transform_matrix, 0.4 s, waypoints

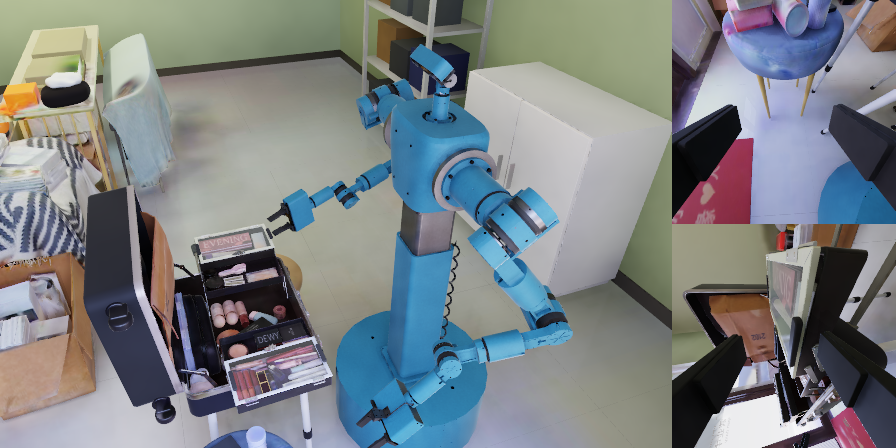R 407 -395 185, 93 31 -22, -21 -7 -98, 60. L 331 409 14, 74 -1 -67, -2 -100 0, 72. Base. Camera 663 1198 1284, -24 -79 -56, -96 30 0
right matrix: 0.318 -0.205 0.925 0.407 -0.948 -0.068 0.311 -0.395 -0.001 -0.976 -0.216 0.185; gripper: 0.060
left matrix: 0.674 -0.017 0.739 0.331 -0.013 -1.000 -0.012 0.409 0.739 -0.001 -0.674 0.014; gripper: 0.072
base: 0.000 0.000 0.000

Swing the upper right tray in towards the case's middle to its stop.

right matrix: 0.308 -0.138 0.941 0.403 -0.951 -0.049 0.304 -0.439 0.004 -0.989 -0.146 0.148
left matrix: 0.674 -0.018 0.738 0.331 -0.013 -1.000 -0.013 0.409 0.738 -0.001 -0.674 0.014
